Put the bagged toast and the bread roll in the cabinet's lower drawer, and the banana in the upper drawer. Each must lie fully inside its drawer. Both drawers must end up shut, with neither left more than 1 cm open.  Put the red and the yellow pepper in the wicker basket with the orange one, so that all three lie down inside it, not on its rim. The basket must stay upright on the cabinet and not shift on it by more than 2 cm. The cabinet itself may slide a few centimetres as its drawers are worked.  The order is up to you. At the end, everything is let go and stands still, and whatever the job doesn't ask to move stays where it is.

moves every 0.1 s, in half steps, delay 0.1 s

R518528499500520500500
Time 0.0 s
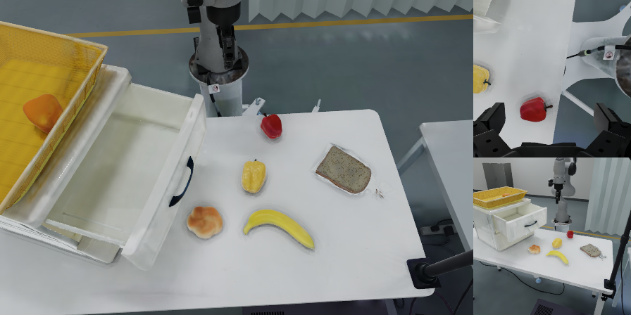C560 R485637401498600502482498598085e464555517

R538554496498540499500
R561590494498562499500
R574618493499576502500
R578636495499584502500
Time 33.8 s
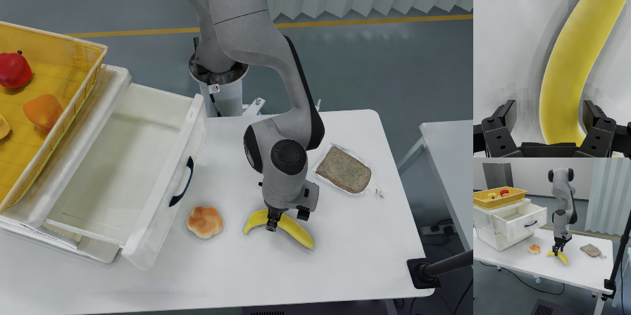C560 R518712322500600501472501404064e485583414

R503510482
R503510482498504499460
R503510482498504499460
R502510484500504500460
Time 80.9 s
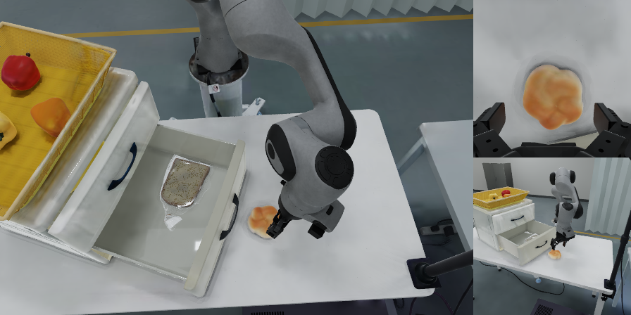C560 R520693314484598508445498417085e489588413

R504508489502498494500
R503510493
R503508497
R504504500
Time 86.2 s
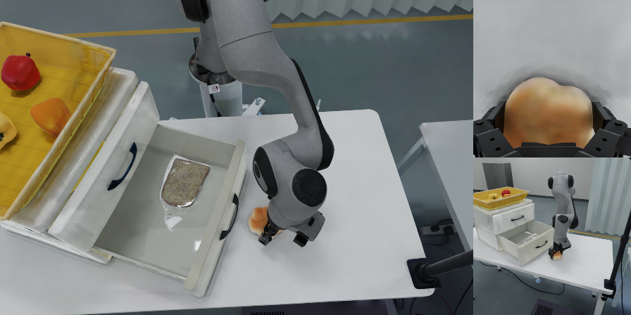C560 R515715315486599509446500416077e487595408

R499500504502500501460
hold
hold
hold
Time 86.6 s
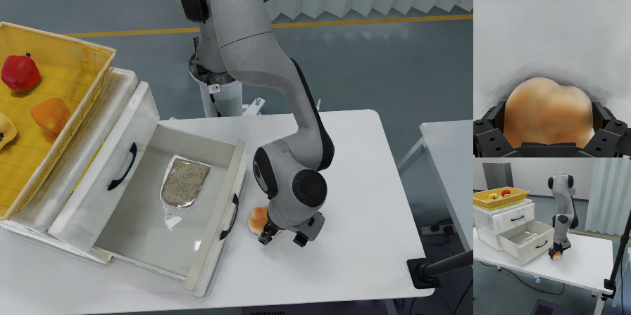C560 R515715315486599509446500416077e487596408

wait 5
R501462498
R501426496
R503378486500496500490
R505338478498492499490
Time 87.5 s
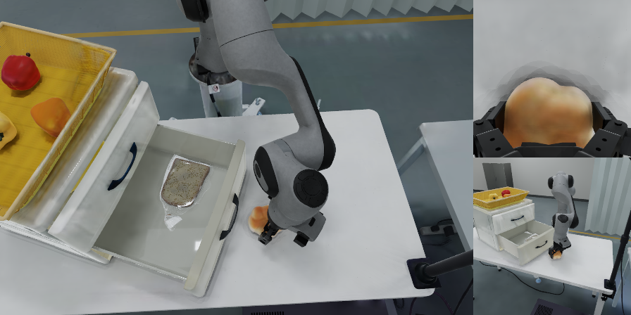C560 R515710315485598510445500416077e487594409

R498312467498488499490
R490304461499484497490
R452322463501480498490
R421344466501478496490
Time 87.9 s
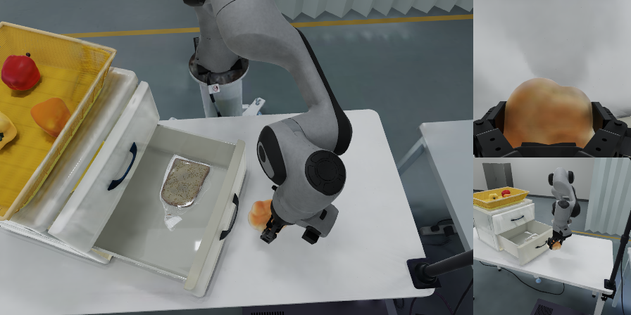C560 R514683308484598508450499413077e485587412

R379388475501478496490
R351424483501478496490
R334458496501480496490
R327480506503480497490
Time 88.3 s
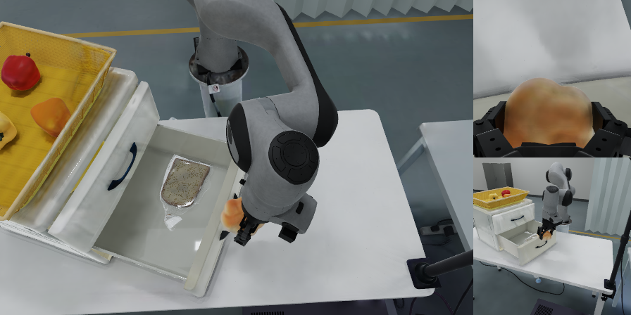C560 R493668303484598507457499410077e478582414

R328490515501480498490
R330492516498480499490
R332492516497480501490
R331490518497480501490
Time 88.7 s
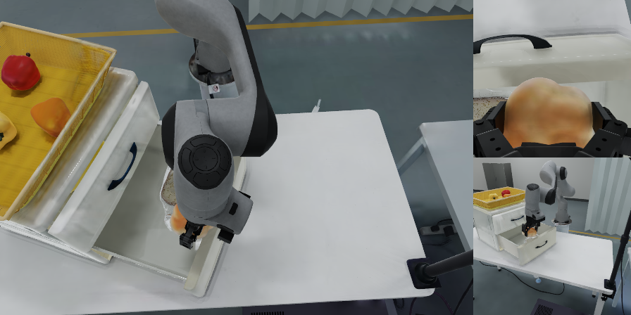C560 R465669303484598508464501407077e468580415

R354520519499482504490
R378550520498484506490
R419584519499488508490
R452608517501490509490
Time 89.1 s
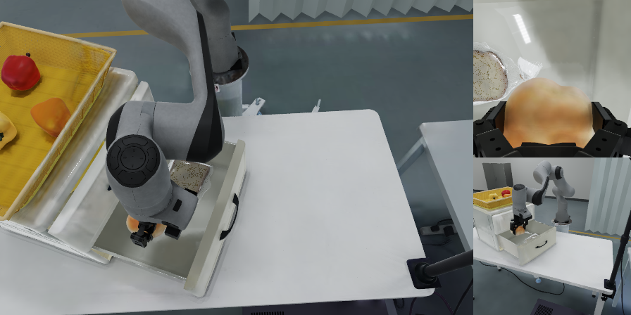C560 R442674305482598507468501405077e461581415

R465616516500492511490
R464612514500492511490
R448594516500496515490
R437576518500498517490
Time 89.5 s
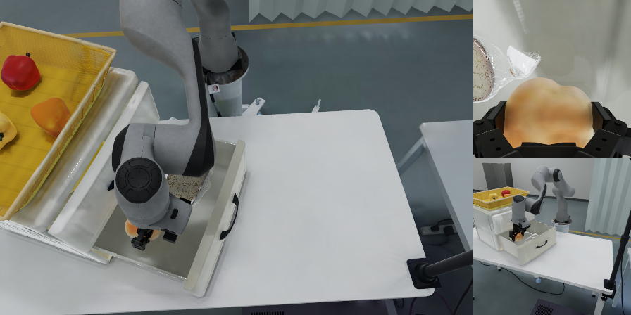C560 R436692308477597510471503404077e459585412

R428560518500498517490
R426552518499498519490
R436548515498498516490
R447548513497500514490
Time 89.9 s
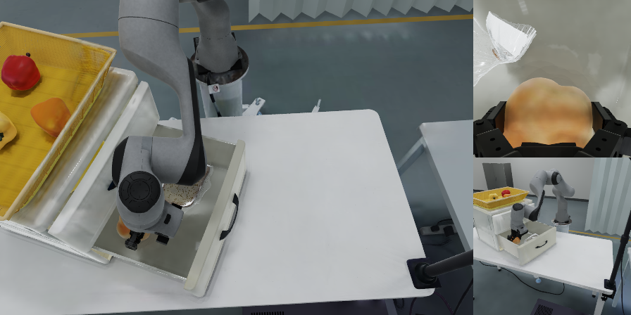C560 R425702311470595512472503404077e457590410

R467544508496500509490
R479538504495500507490
R489522500496498505490
R495506496496498505490
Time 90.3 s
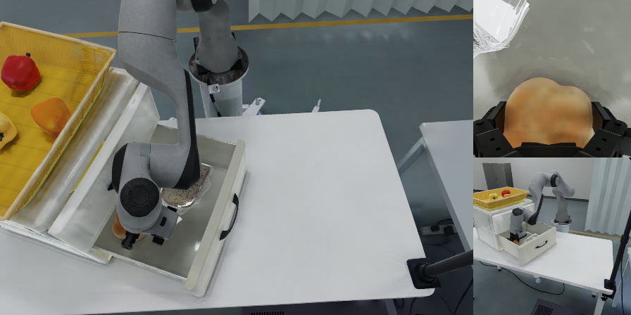C560 R421710313467594512471503404077e457593409

R496496494494498504514
R496490494494500504508
R496490494494500504508
R498492495
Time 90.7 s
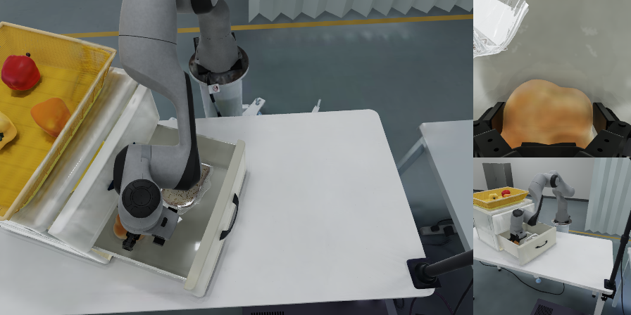C560 R421710312467594512472502404085e457594408

R499492497
R499494502
R500496504
R501496507
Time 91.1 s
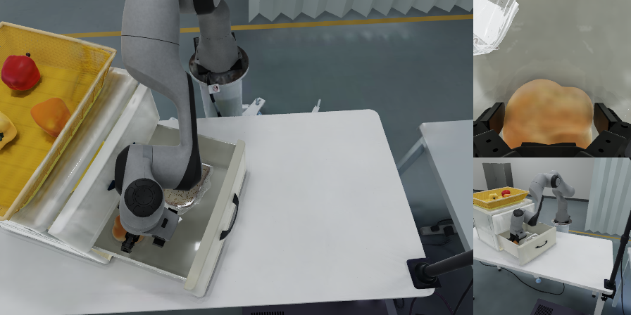C560 R421710311465593510472500404085e458594408

R501494507
R501494507
R502496505
hold
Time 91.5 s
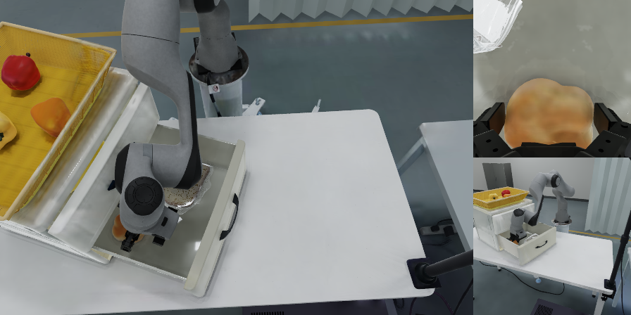C560 R421709312465593510472500404085e458593408

hold
hold
hold
hold
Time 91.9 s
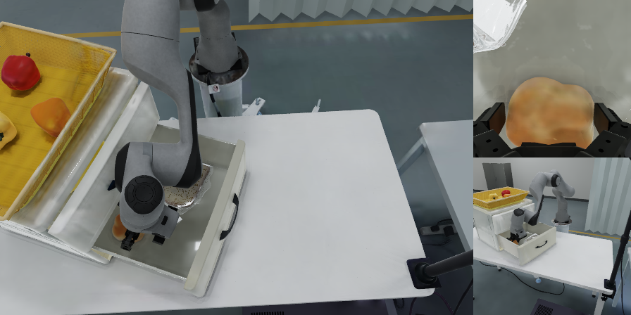C560 R421709312465593510472500404085e458592409

R526492489500500494500
R552484482497500490500
R581474481496500483500
R600466482496498479500
R615460508493498469500
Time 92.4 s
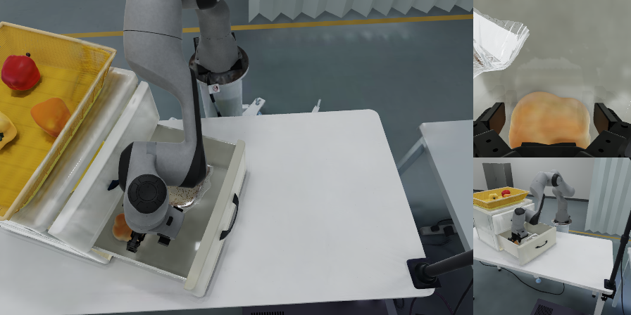C560 R429707309471595507471499404085e459590410

R621458536490498459500
R622460562489498452500
R617460579488496450500
R606470596489496452500
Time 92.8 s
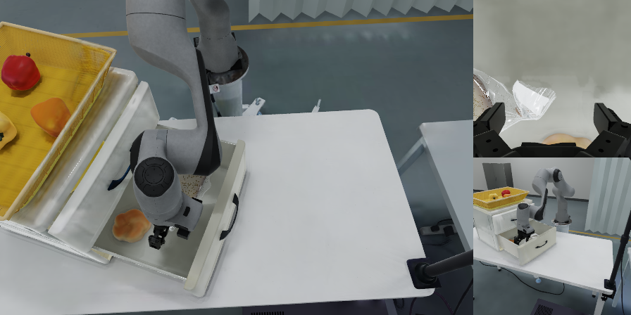C560 R449702313491600502470499405085e459582415

R597480606490494459500
R592490615491494464500
R588496618491494468500
R578512607492494473500
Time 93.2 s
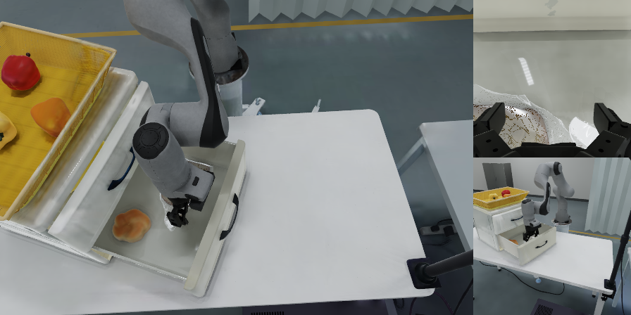C560 R465701329513599497469501405085e456571425

R567524596492494477500
R543542565493494484500
R523556535496494490500
R494550515498496499500
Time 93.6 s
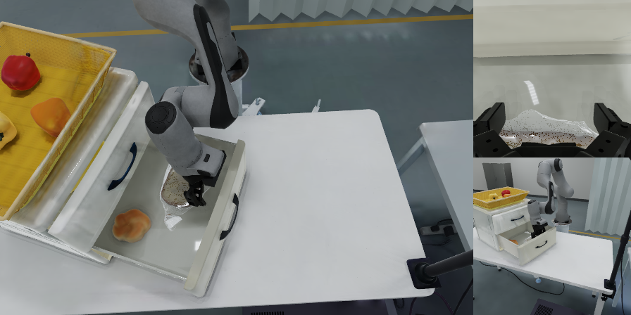C560 R471707340519598495470501405085e455568428

R473544502500496506500
R452528500502494516500
R439518501504494523500
R436508502506496528500
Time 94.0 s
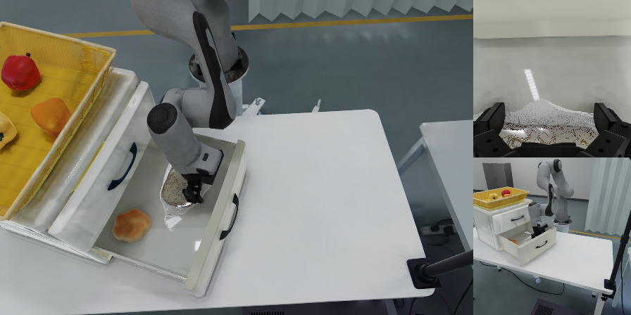C560 R465712343514599496471501404085e455569427

R436500504509496532500
R435494506510498534500
R436490509512498535500
R433490510513498538500
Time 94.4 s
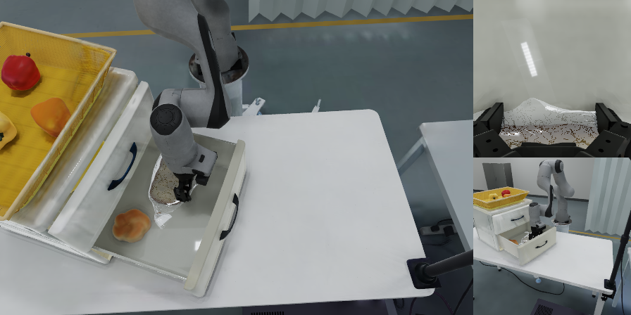C560 R455712345498600500471499404085e459568427

R432490509513498538500
R430492508513498538500
R428492508513498538500
R426492507515498538500
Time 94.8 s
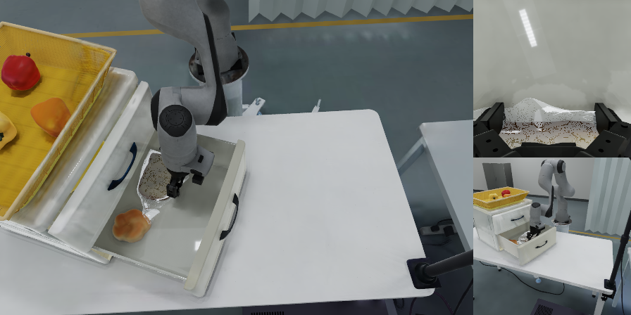C560 R446712349481598505471499404085e463567427

R425492504514498540500
R446494495510498530500
R466498488507498520500
R481500484504498512500
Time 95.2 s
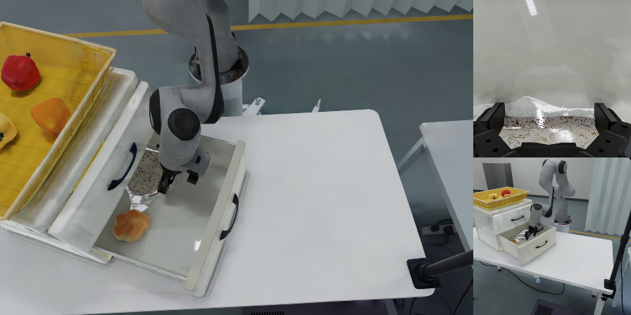C560 R438710352468594509471500404085e466567427

R486502481503498508500
R486502481503498508500
R486504481503498508500
R490504483504500506500
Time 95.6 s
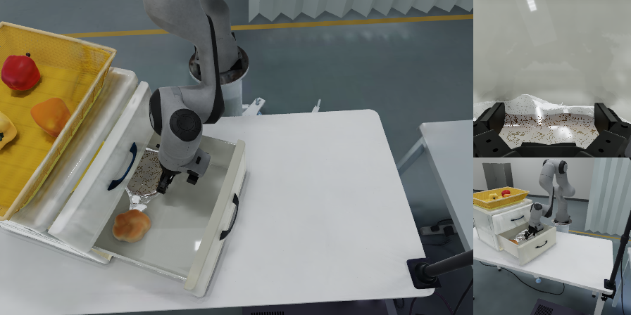C560 R437710351466594510472500404085e467568426

R494506487
R497506492
R500504496
hold
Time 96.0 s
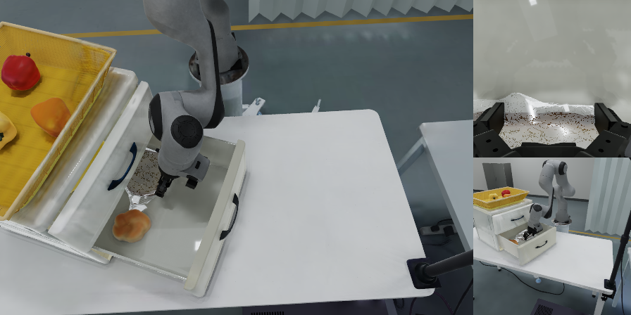C560 R436711349464593511472501404085e467569425

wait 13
R501498503
R500500504
R500500504
R502500505
R525482497498500495500
R549462492496500488500
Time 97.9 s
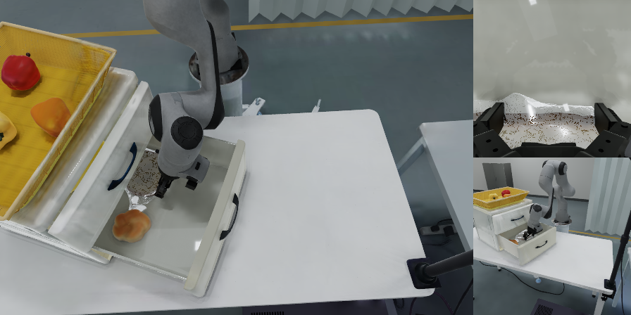C560 R436710349464593511472500404085e467569425

R568434480493504480500
R578410473491506475500
R564384465486516471500
R551366460485524468500
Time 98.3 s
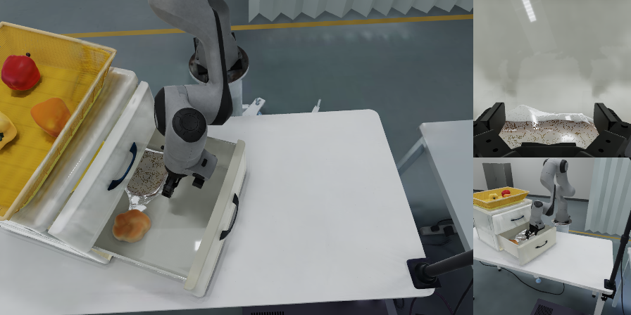C560 R448700345475596507466498406085e467564431

R539354456483530467500
R537350450482534469500
R550364451481534493500
R562380454481534514500
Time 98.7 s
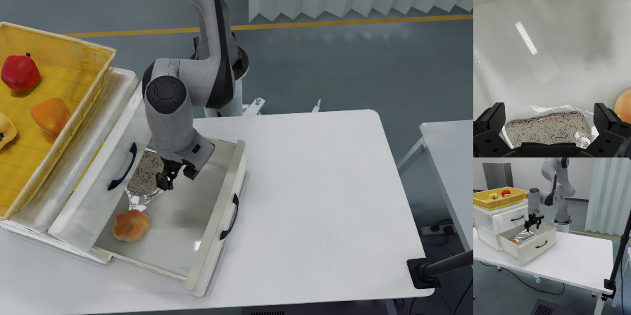C560 R453678338489599501449495414085e468558440

R582412457480536533500
R594434460477534547500
R599458458475534552500
R596470455472534553500
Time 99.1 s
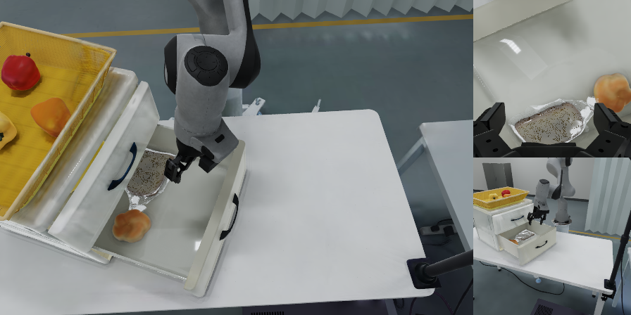C560 R467665334470595494438475425085e473555445

R594482447468534554500
R592494438466534553500
R592512433464532552500
R589528430461530553500
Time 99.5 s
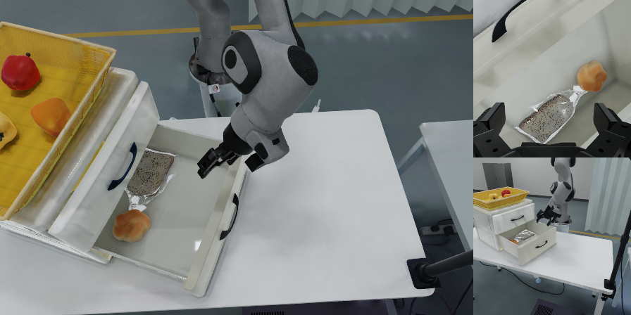C560 R484661330441580486438444445085e484559440

R582546430459528553500
R575558431457526554500
R567572434455524553500
R562580437452522554500
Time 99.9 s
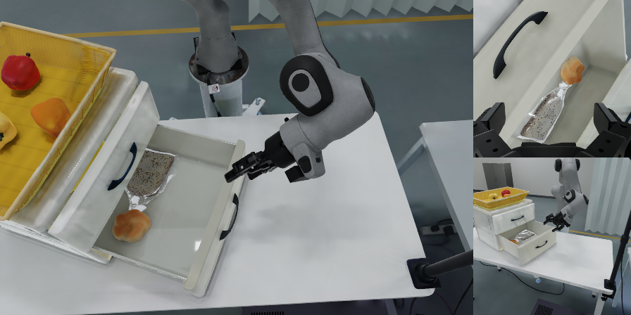C560 R494666327423562481447423463085e495569431

R557592439450518553460
R554598442450516555460
R538606442449512553460
R526610441449510553460
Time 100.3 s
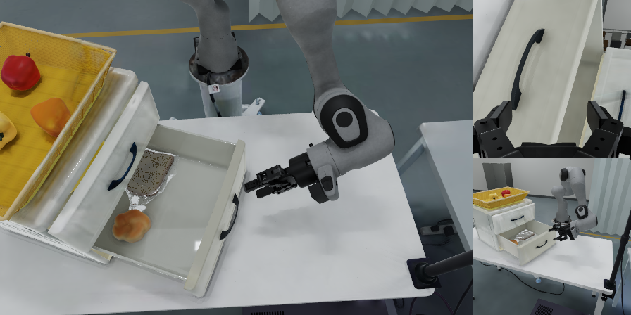C560 R501679323409536478466407487064e509588423

R492588441460506540469
R463562442472502527478
R453534446483500515487
R450508454490500509500
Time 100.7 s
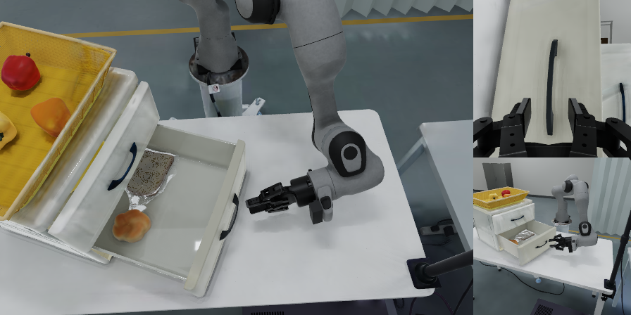C560 R497692319404517477482402502033e517605418

R470498462494498504500
R489500470
R503506475497494501500
R510508480497494501500
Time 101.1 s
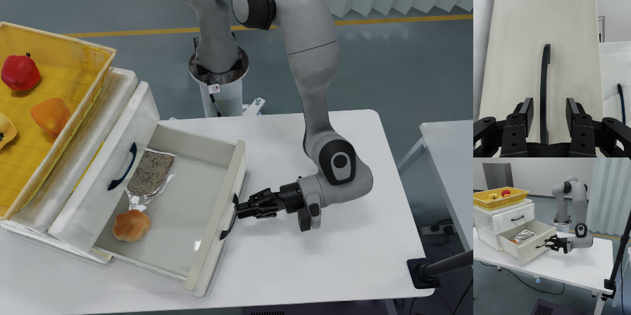C560 R493691316404515479483401504033e516607416

R509510482497494501500
R509508484
R504508489
R503506493
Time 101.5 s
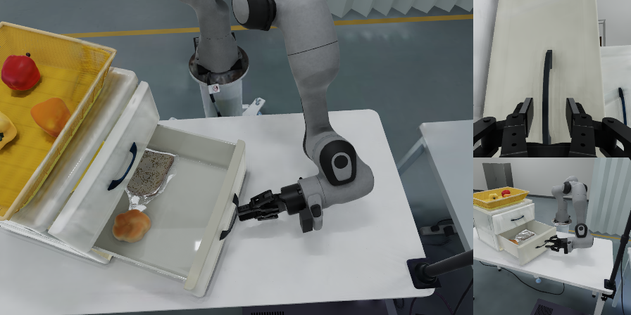C560 R494691315404515476483402504033e516608416

R500502496
hold
hold
hold
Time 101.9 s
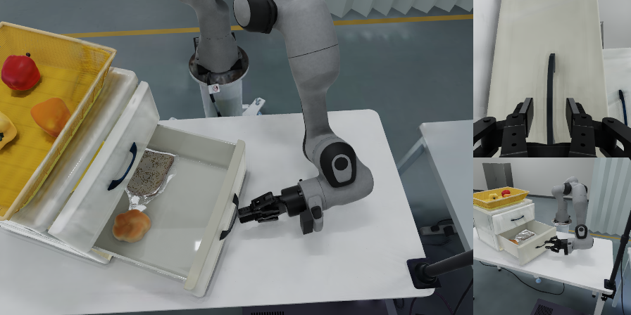C560 R494692314404514476484401505033e516610416

hold
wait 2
R491502501501500498495
R481504499501500498495
R477504499501500498490
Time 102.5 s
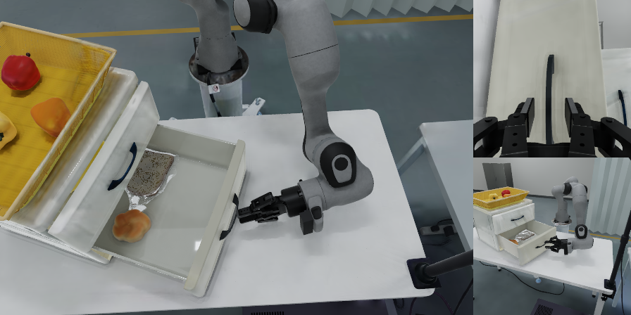C560 R493692313404514475484401505027e516610416

R472506500501500498493
R477506504503500499488
R483506506503500499492
R489504506503500499495
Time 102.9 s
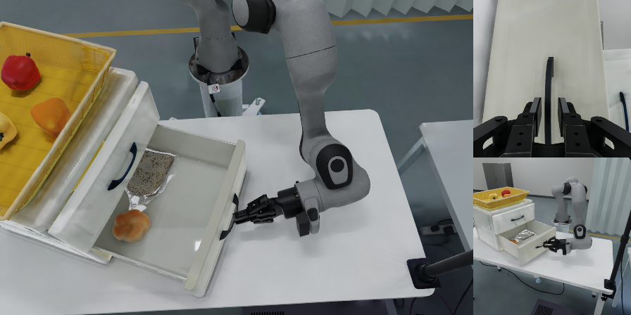C560 R491692313404514476484401505013e516610415

R493502506
R493502506
R493502506
R494500504
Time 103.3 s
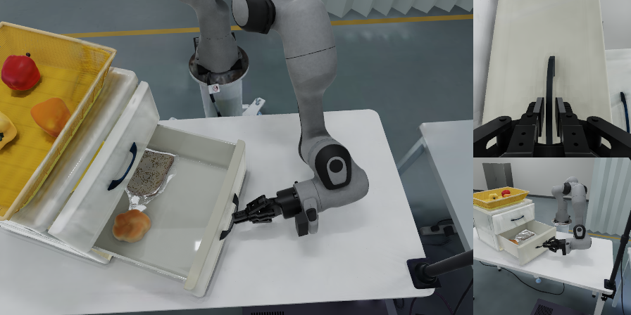C560 R491693313404514476484401504013e515610415

R496498505
R499496504
R501496503
R503498503499500497487
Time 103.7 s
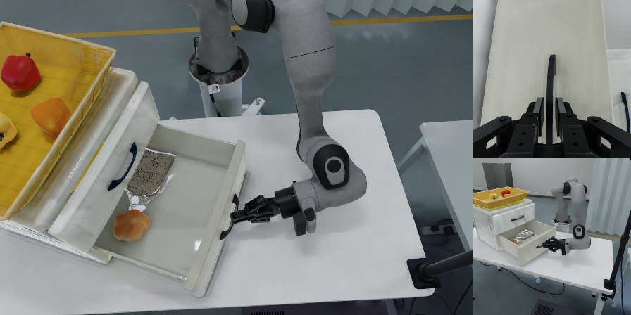C560 R490692313404515476484401504013e515609415

R503500503498500499487
R501498503499502502491
R501498503500502500493
R501498503500502500493
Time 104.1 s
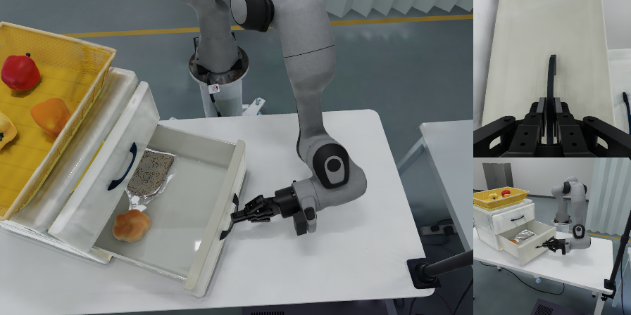C560 R490693313404516475483402504008e515608415

R501498503500502500493
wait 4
R501486503
R501472503
R501464503
R501454503
R494454504
R490454504
R468460509
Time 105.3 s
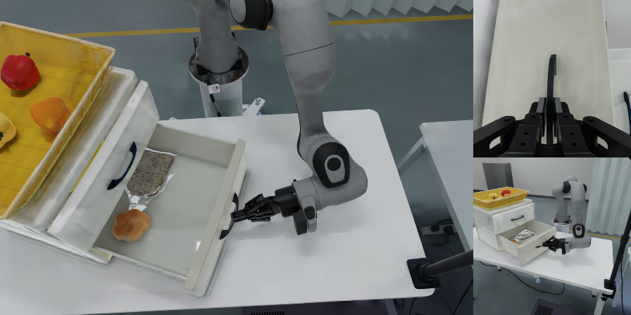C560 R490692314404517476482402504008e514606416

R449466514
R430472519
R415474519
R406472518
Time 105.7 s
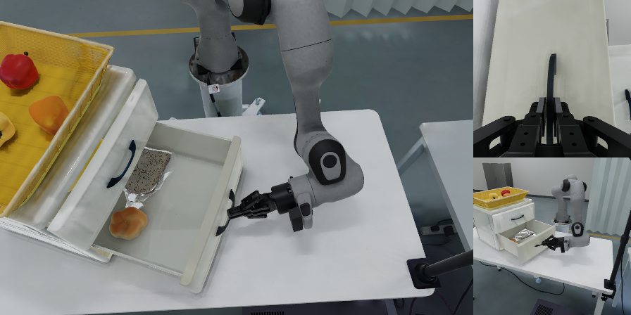C560 R485692316404518477481402504008e513603416

R405470518500498506493
R405466518500498506493
R407464516500498506493
R407464516500498506493
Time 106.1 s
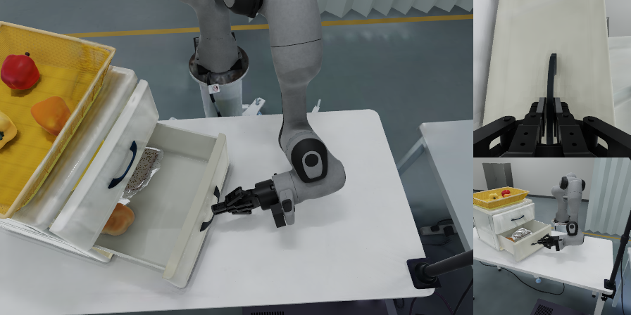C560 R475693320404517477481402504008e510598416

R407464516498498506493
R405466516498498506493
R405466516
R405466516
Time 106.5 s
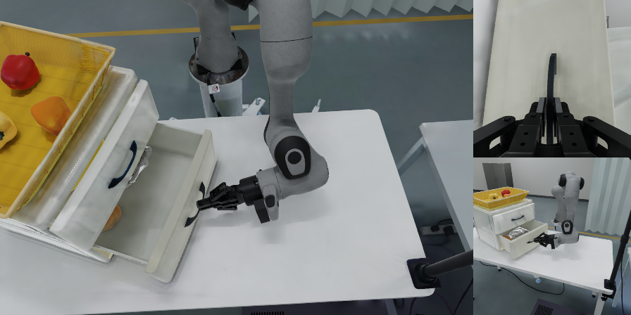C560 R464693323404517477481402504008e507594416

R405468516
R405468516
R405468516
R403470515
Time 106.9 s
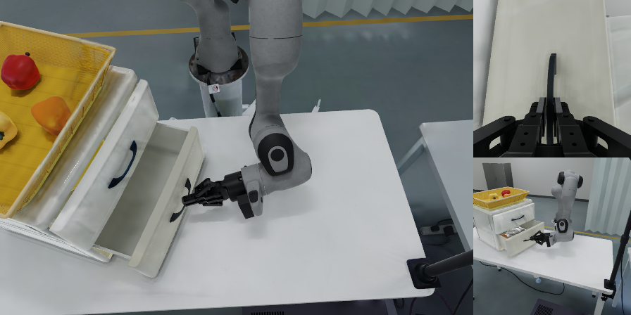C560 R454693326404517477482402504008e503590417

R403470515
R403470515
R403472515
R406472514
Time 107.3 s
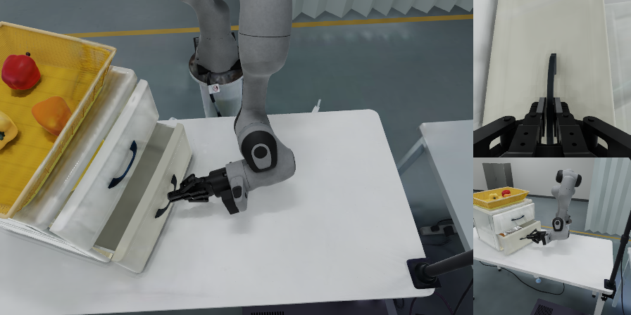C560 R444693328404517477482402505008e500588417

R408474515
R416476511
R423478510
R429480510
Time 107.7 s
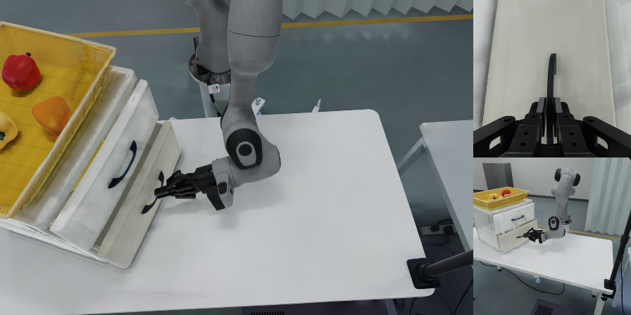C560 R435693331404516476482402504008e498586417

R432484509
R434486508
R436486509e477490499
R439488508e479490498
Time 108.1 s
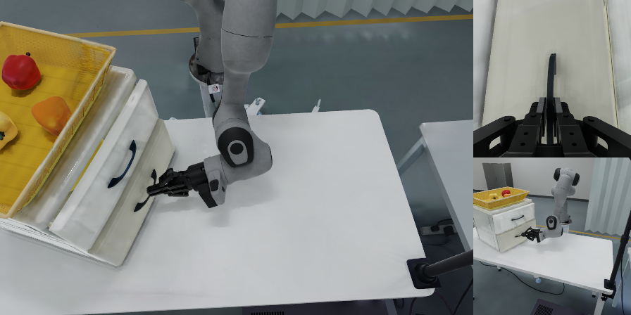C560 R431693332404516476483402505008e496585416

R447488504
R451490504
R453490505
R450492506
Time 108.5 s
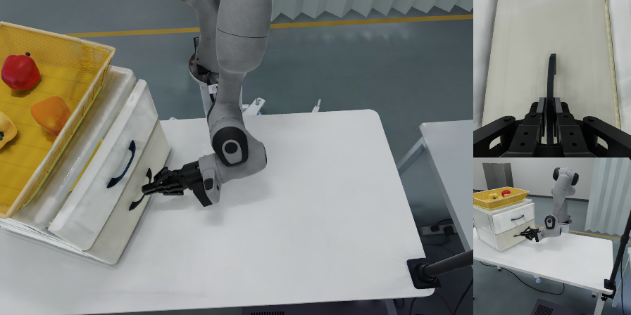C560 R428693333404516476483402505008e495585416

R448494507
R448494507
R450494506502502501537
R452494507502502501537
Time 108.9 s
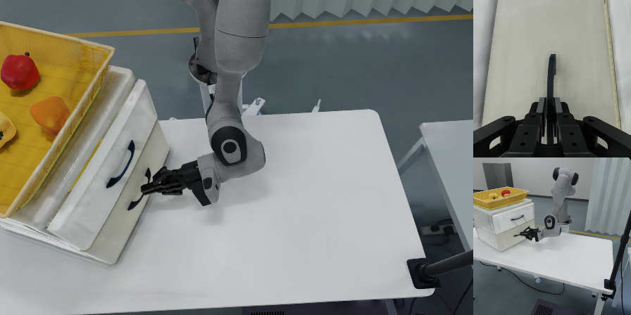C560 R427693333404515475483402505010e494585416

R455494505502502501534
R468496500502500501526
R471494501501500503517
R476494501501500503509
